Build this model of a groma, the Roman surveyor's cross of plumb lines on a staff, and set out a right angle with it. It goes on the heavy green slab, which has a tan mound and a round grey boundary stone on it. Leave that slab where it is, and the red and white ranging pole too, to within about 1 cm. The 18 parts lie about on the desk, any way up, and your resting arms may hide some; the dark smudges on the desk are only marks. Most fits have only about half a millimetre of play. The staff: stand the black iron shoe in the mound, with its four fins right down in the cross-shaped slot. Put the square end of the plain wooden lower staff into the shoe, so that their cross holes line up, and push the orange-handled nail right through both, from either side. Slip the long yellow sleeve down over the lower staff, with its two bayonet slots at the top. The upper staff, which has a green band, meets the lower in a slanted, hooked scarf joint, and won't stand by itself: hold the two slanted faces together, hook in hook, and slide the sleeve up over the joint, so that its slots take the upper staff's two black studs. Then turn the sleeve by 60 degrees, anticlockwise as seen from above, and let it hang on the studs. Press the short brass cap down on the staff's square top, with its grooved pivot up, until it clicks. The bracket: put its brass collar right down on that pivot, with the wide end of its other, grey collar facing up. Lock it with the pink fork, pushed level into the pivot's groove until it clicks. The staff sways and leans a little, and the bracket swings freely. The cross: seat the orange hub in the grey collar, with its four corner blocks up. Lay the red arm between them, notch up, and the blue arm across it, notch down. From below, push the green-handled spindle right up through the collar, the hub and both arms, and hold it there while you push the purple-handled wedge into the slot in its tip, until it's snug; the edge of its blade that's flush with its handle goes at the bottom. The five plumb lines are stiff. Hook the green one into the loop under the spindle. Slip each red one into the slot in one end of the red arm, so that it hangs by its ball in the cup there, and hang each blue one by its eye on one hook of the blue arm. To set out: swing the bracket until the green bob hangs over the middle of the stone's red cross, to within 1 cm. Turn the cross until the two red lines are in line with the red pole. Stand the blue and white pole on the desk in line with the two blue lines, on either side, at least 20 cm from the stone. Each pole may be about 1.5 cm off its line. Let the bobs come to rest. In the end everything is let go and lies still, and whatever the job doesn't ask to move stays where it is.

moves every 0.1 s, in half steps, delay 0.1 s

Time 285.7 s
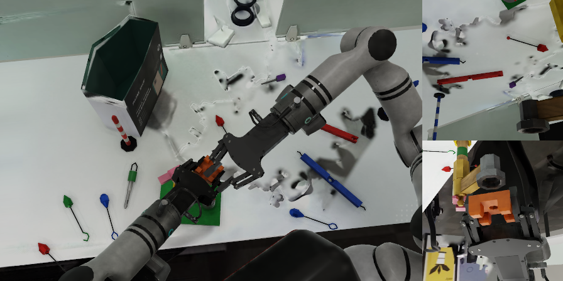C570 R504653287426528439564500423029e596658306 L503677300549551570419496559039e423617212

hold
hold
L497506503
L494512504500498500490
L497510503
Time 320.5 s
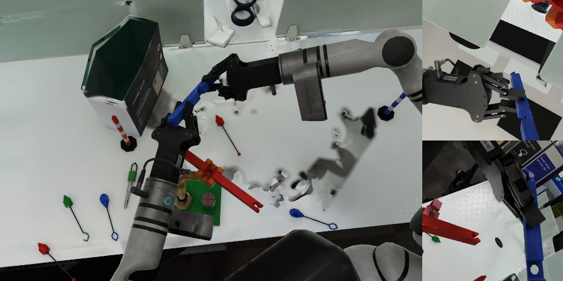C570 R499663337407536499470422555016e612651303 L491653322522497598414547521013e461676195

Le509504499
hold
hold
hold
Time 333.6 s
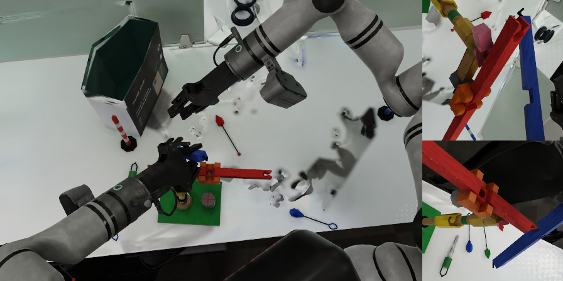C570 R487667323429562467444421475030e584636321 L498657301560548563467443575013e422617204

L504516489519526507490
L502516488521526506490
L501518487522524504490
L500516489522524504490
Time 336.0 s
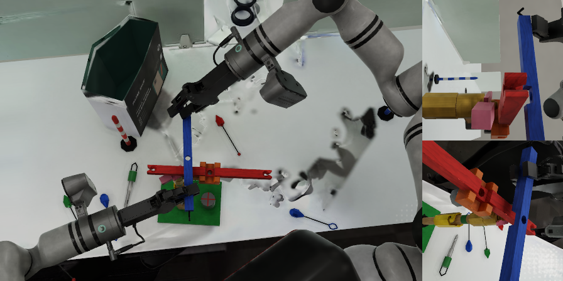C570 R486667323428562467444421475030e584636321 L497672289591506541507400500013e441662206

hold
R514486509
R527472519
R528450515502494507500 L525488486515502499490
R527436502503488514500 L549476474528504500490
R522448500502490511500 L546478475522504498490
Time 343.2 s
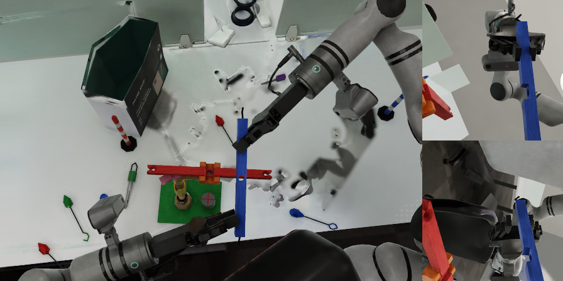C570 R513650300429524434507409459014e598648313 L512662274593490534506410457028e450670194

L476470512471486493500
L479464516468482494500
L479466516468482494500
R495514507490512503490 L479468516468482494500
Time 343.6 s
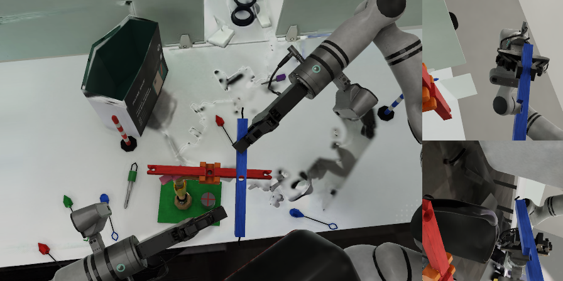C570 R513650300429524434507409459014e599649312 L508656276589494544504402478028e446668189

R491528514481526506490 L478468517468482494500
R491536514474532505490 L480468518468482494500e478476479
R491534514474532507490 L480468518468482494500e474472484
R490536515474530507490 L484468520468484494500
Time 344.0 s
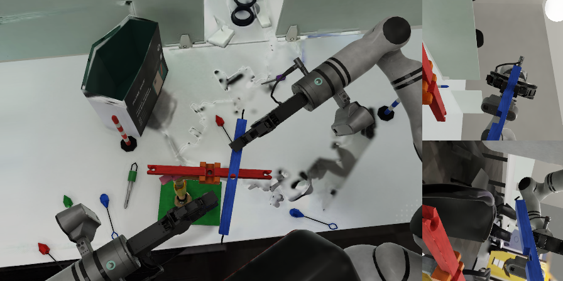C570 R511655302418514445504405469014e604657304 L504649279583501556498400505028e441662183

R490536515474532507490 L483470521468486494500
R490534515476532506490 L485470522471486493500
R492536514474530505490 L486472525471486493500
R491538514474530507490 L488474525468486494500
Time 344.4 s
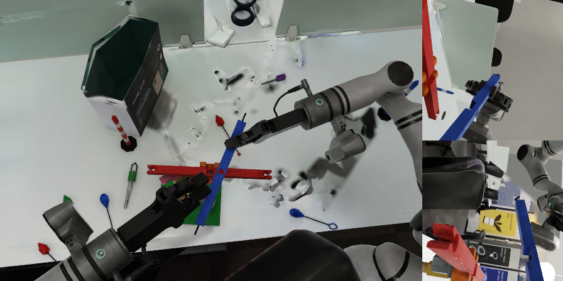C570 R509662306407502463504401485014e607667288 L501642284577510563489405529028e432652183

R491540514474532507490e484544408 L490474526468486494500
R492544510481524506490e477534425 L492476527470486495500
R493546508485518505490 L492480527468486494500
R494528504490510503490 L494482528469486492500e477422532
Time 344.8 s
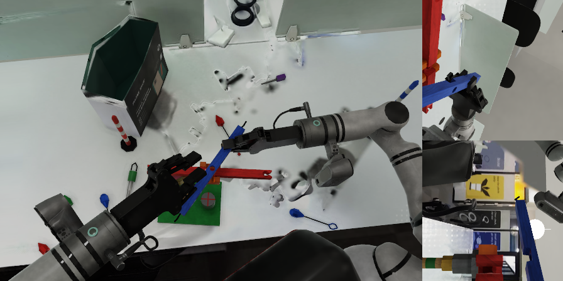C570 R508670308402494482506400498014e605674274 L498637290571522567477417551028e424635187

R498508499 L492482531471486493500e486426537
R500500500 L494484534471486493500
L496486533469486492500
L499490532471484493500
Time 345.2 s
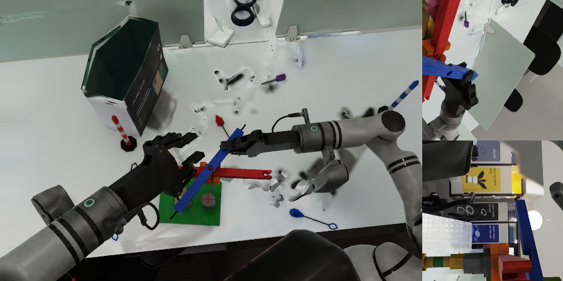C570 R507673309401493484507400500014e604675271 L497634297565533568464434567028e421619194

L499492532471484493500
Re510494502 L501496532471482493500
Re511494504 L503500531471482493500
L506508530473482492500
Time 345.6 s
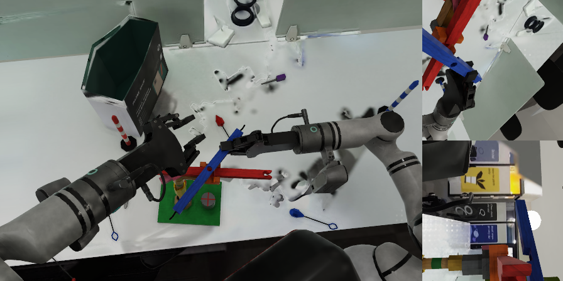C570 R507672308401493484507400501014e604675271 L497634303559545567450456574028e423605202

L508512531473480492500
L510522530474480490500
L512526530476478491500e520480544
L516540525476478489500
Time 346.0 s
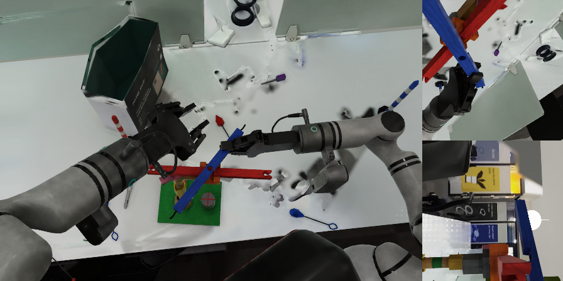C570 R507673309401493485507400501014e605674271 L498638310552555565435477572028e427596211

L520542520483484489500
L515534516488488493500
L514524514491490495500
L513522511494492493500
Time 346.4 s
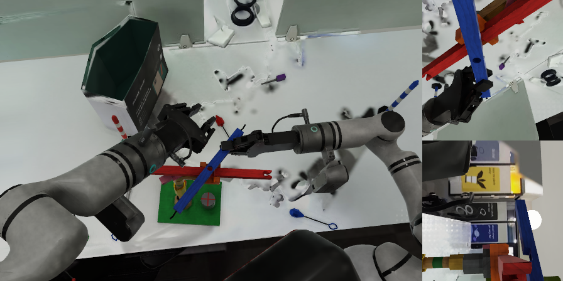C570 R507673309401493485507400501014e605674271 L500646314548560564425491565028e430594218

L511522506496494494500
L509518504495494496500
L509514504494496498500
L509512504497498497500
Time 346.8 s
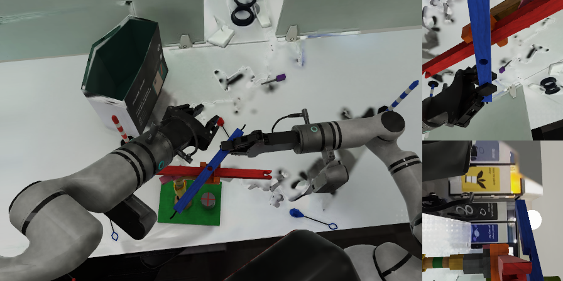C570 R507673309401493485507400501014e605674271 L502650315547561564421496561028e431594220

L505514504497496497500
L505516504495496496500
L508512501
L504506501
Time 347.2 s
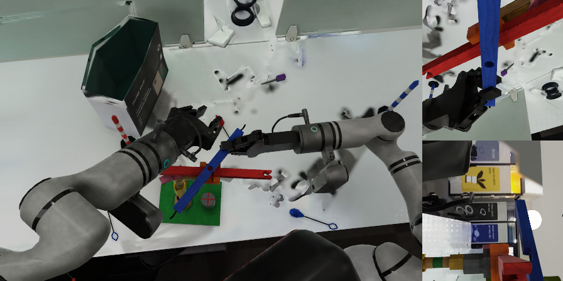C570 R507673309401493485507400501014e605674272 L502653316546561564419500559028e432594222

Re509496505
Re509496505
hold
hold
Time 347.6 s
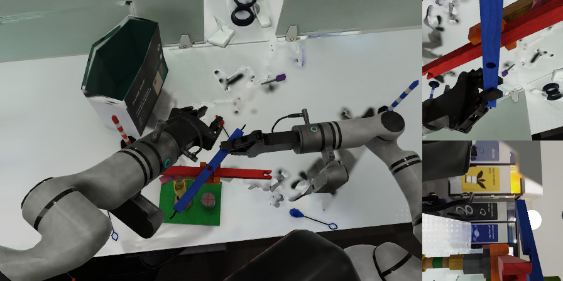C570 R507673309401493485507400501014e606674272 L503653316546561564419500559028e432594222

hold
R496500500500494500490
R493500502502486501490
R492498499502482501490
R492496499502482501490
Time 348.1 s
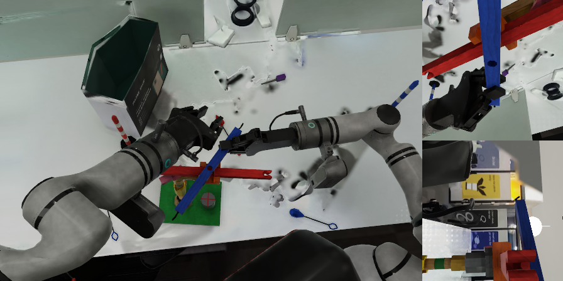C570 R507673309402493479507400501014e605673277 L503653316547561564419500559028e432594223

R492496499504482501490
R492496499504482501490
R492496499503482499490
R492496499503482499490
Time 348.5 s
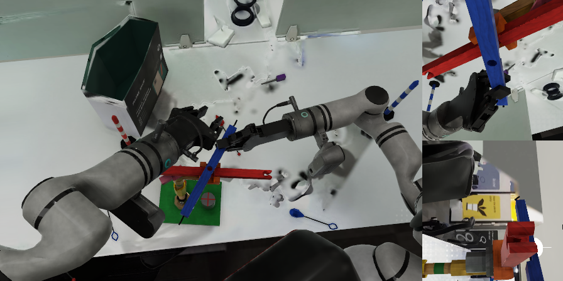C570 R505673309406493467507400501014e601670288 L503653316547561564419500559028e432594223

R494496500502482501490
R494496500502482501490
R492496499502482501490
R492496499502482501490
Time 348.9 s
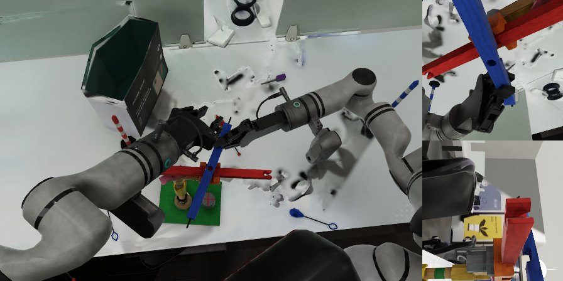C570 R504673310410494456507400501014e595666298 L503653316547561564419500559028e432594223

R493496497502482501490
R493496497502482501490
R492496499502482501490
R492494499502482501490
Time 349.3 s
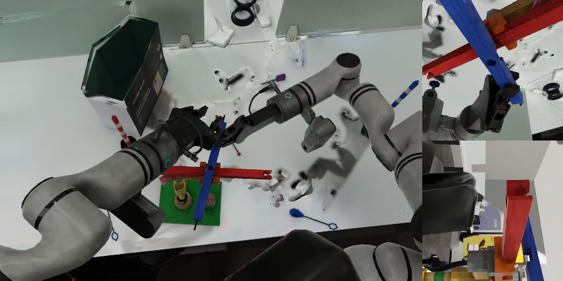C570 R503674310416494446507400500014e586660307 L503653316547561564419500559028e432594223

R491494496502482501490
R491490495503490499490
R497492497
hold
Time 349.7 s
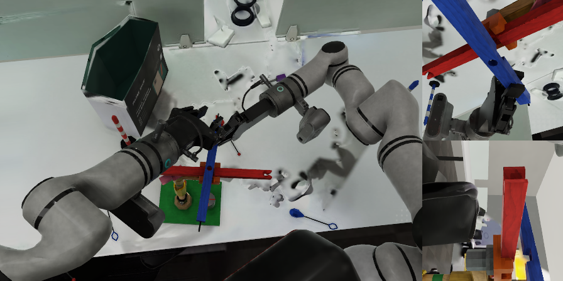C570 R502673310420495440507400499014e573650315 L503653316547561564419500559028e432594222

hold
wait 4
L496482481489500489500
L490464464476500478500
R514484480506502502490 L486466465472498477500
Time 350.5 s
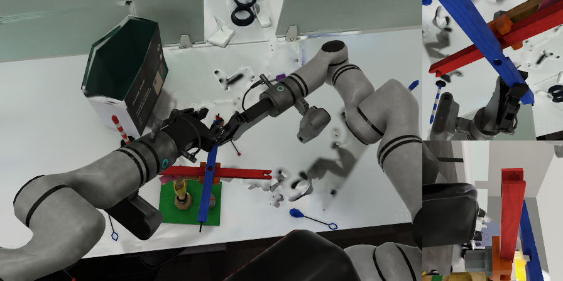C570 R502673310421495439507400499014e575651314 L503650314550562560420507560028e431595222

R526466459511502506490 L488480465476500480500
R536460451513506511490e621572424 L491484469481500482500
R539460442511508511490e599556420 L490488470481500482500
R533468446508510507490 L491490469481502482500
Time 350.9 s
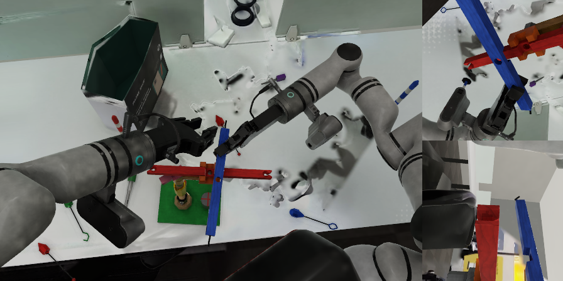C570 R506667302421497439510401492014e591661305 L500646307559563550422528557028e429598219

R526474454506510507490 L494494472483500483500
R523482451504514506490 L494500470480500484500
R522488442502518507490 L492500469479502481500
R521492446500518506490 L494500472483502483500
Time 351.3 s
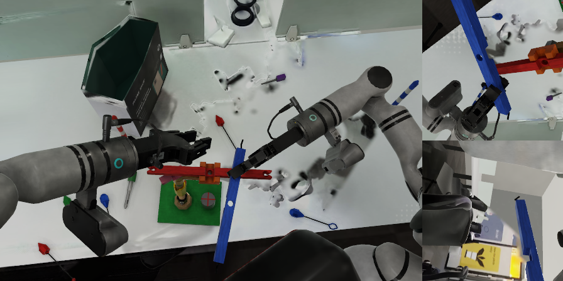C570 R512662290417496445514402486014e604668289 L498645301567562541427545552028e428601218

R519508450497522507490 L492508469481502482500
R520522448495526509490e508526362 L492512465478502479500
R514522456492520505490e497516383 L494512472483502483500
R508534469489522507490 L494516470481502482500
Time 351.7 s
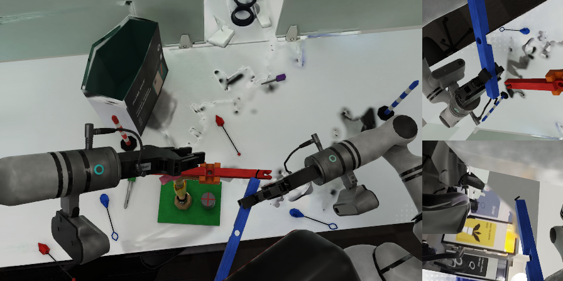C570 R516665279410491457516402485014e609673265 L497646295575557532435560545028e426606218

R504552474488526508490 L492522465476502478500
R503540482487520506490 L494520472482502485500e496538500
R498542493487518506490e494492453 L495522474484502485500e496540499
R494558498488522508490e493494463 L494528470481502482500
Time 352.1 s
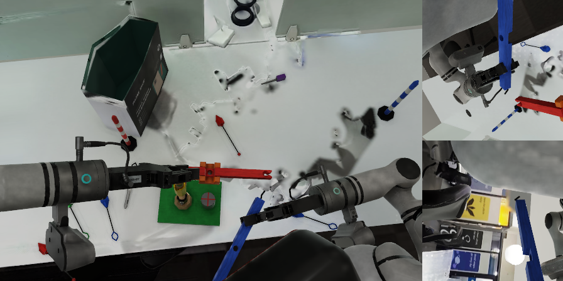C570 R517673273405484471519403489014e606673248 L495650289582552524443573537028e426613218

R495556502488520504490 L492530471482500485500
R490554503487518506490 L494532472483502483500
R488562504486520508490 L492538469481502482500
R487558501487518506490e485506501 L495540468481502482500
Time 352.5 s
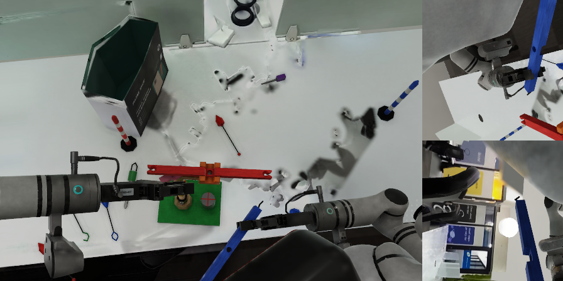C570 R516684274403479485522403492014e603673243 L493655285587545518452582529028e425619218

R491526501492510503490e508500507 L495544468479502481500
R500506506 L493552467479502481500
R502500505 L496548471483502483500
L498538478486502486500
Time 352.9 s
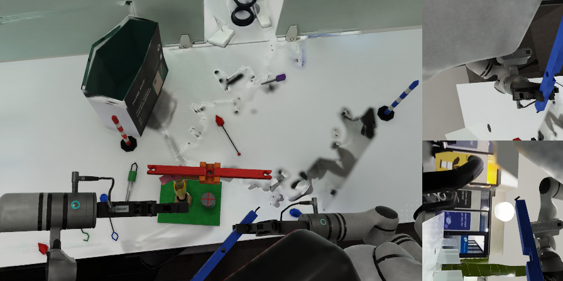C570 R515692273403476493524403496014e603674243 L491667278593535511464592516028e427629219

Re519494512 L498530482487502489500
Re524494516 L499526485491502490500
R503502503 L501522487494500493500
L500516489494500493500
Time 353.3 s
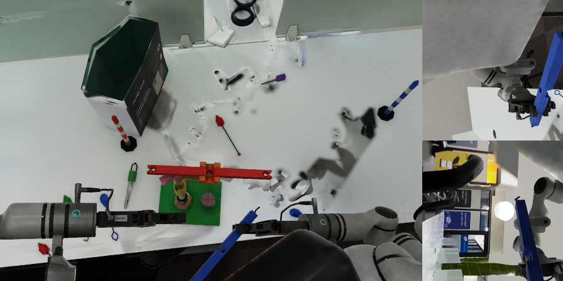C570 R514692274403476494524403496014e605673244 L490673275595529508471595509028e430635222

L499514491496500494500
Re515496512 L501512492495502496500
Re518496515 L499512491495502496500
L501512492495502496500
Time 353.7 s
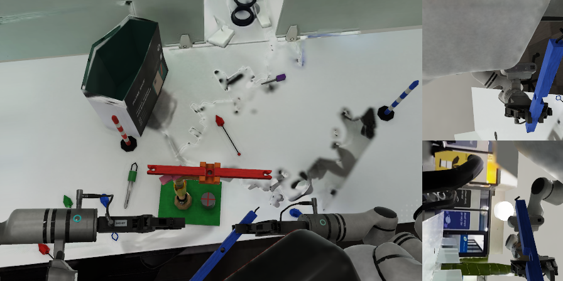C570 R514692274403476494524403496014e607672245 L490676273596525507474596505028e432638223

L500510494
L501502496
hold
hold
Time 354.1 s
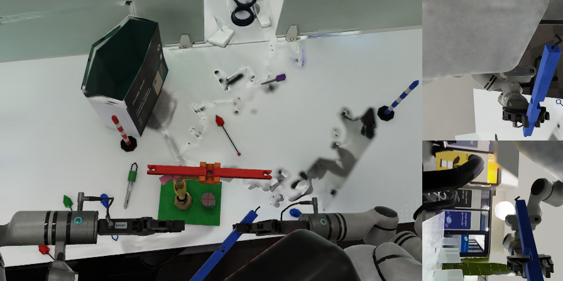C570 R515692274403476494524403496014e608672246 L490678272597524506476597504028e433640224

hold
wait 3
L507512475
L515524448
L510528446
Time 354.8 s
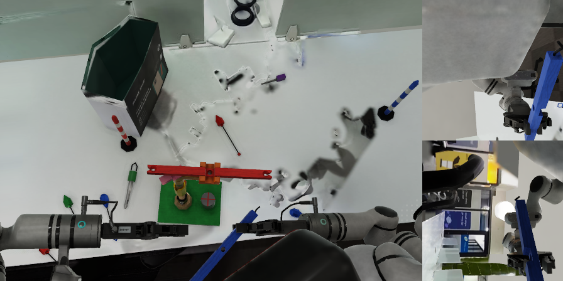C570 R515692274403476494524403496014e608672246 L492679269597524505476597505028e432641220

L509530448498496499500
L513528449
L510526452
L505516470
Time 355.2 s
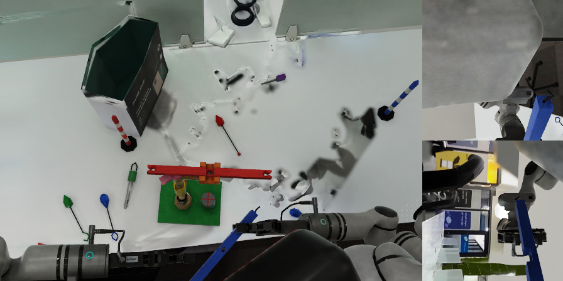C570 R515692274403476494524403496014e608672246 L495685258597523506476597504028e428643208

L513512483
L521512491
L520510493
L517508494
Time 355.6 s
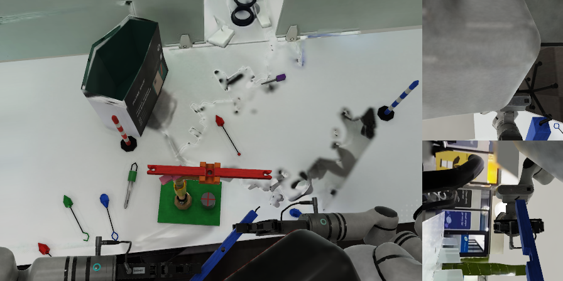C570 R515692274403476494524403496014e608672246 L498687254597524506476597504028e428645203

L515506495e507514488
L513508494e506514489
L516504497
L515504499
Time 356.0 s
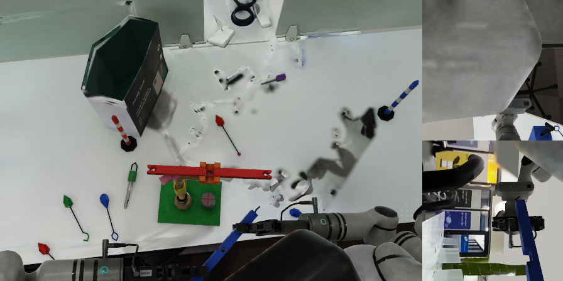C570 R515692274403476494524403496014e608672246 L500688253597524507476597504028e428647201

L513504499
L507502498500500500471
L503500499501500498471
L503502499499500497484
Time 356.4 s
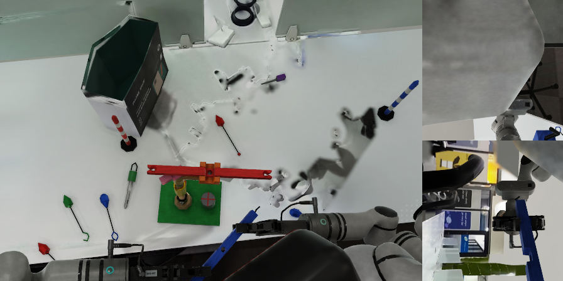C570 R515692274403476494524403496014e608672246 L502689253597524507476597504015e429647201

L503500499498500499487
L501498498500500500487
L501500498500500500487
hold
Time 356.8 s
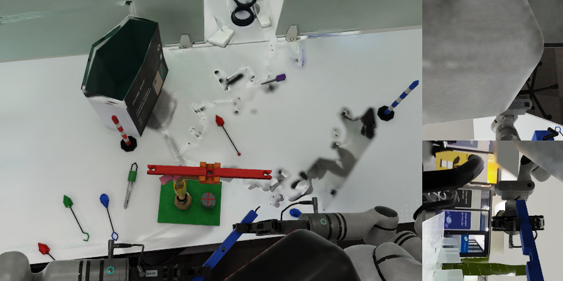C570 R515692274403476494524403496014e608672246 L502689253597524507476597504013e429647201

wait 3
R500500500500500500516
R500500500500500500516
R500500500500500500513
hold
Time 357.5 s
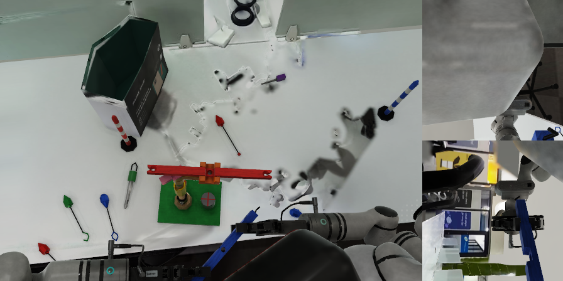C570 R515692274403476494524403496027e608672246 L502689253597524507476597503013e429647201

hold
hold
R518506503
R537510503
R548512503
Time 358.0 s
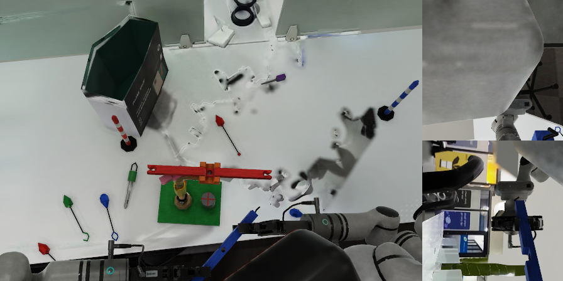C570 R517692274403476494524403496028e608672247 L502689253597524507476597503013e429647201

R548512503
R545510500 L505470510501494498490
R541506494 L509442521501490496490
R539504493 L505436526503488499490
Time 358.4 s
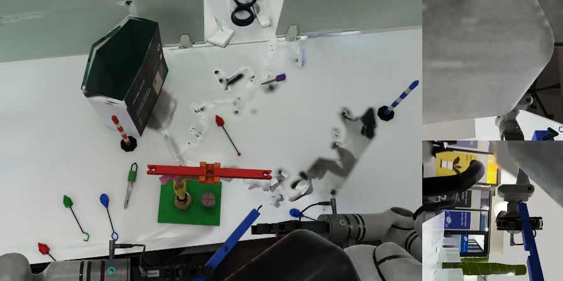C570 R526694274403476494524403496028e611671249 L504685254597522508477597503013e428646199

R524468492510486495500 L508428531503484499490
R511432487520476493500 L509412538503480497490
R499424491526474493500 L508408546504476495490
R491430495525474490500 L509412550504474495490e495482468
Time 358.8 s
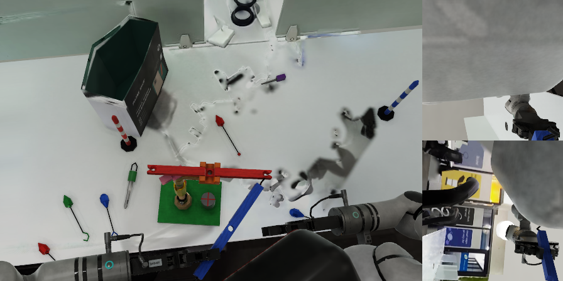C570 R530685272404479480523403490028e618666251 L507668261596520520480598501013e425640193

R482436502527474491500 L507426556504470495490e500494466
R478442507527474491500 L505438560507466494490
R471448515529474492500e505496577 L499466559505464493490
R468452518531476492500e494498588 L493488557505464493490
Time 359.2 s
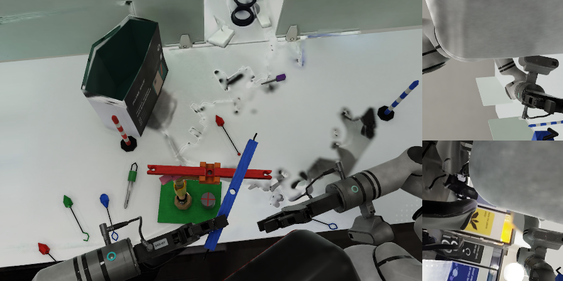C570 R525671272409491460520405477028e624662262 L509653273590514542484599500013e425639187

R463456518529478492500 L488524553504466491490
R462462520529478492500 L489548547504468491490
R475478514521484495500 L491536529503478493490
R477482515519486494500 L493538519502486494490
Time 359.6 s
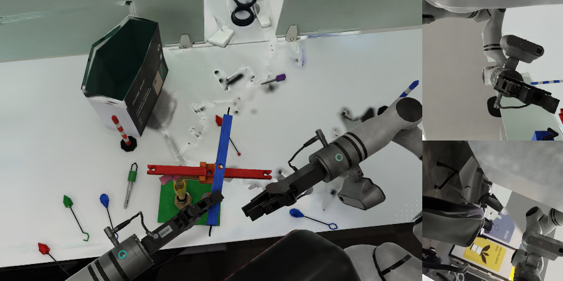C570 R519663276415503447519409464028e622660279 L507657282579509560489599500013e429646181

R471478519520484493500 L490556522502484494490
R471476521519486494500 L488558521500484494490e549560482
R463478524524484492500 L492548514500490496490e543548488
R454476530530482490500e430460595 L494544511501494498490
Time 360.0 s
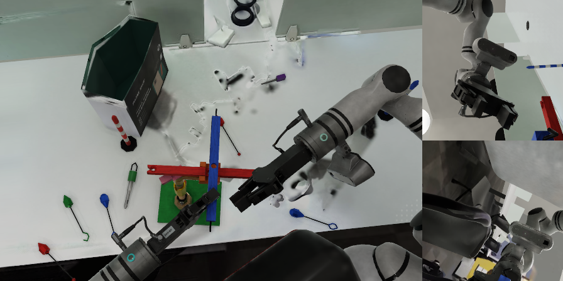C570 R512658279423516438520414453028e614655297 L505668286572505569492600501013e437656178

R449472532531480492500e415452594 L495526507
R449476528531476492500 L499508502
R446482529531478491500
R445482526531478491500
